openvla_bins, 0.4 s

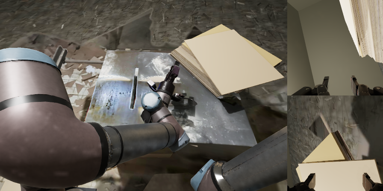R 716 -166 742, -16 -18 97, -5 98 17, 88. L 158 -149 743, 38 -86 33, -21 27 94, 44. Camera 759, -3 -54 -84

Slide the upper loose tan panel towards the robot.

146 120 180 135 125 86 255 200 142 153 91 164 148 127
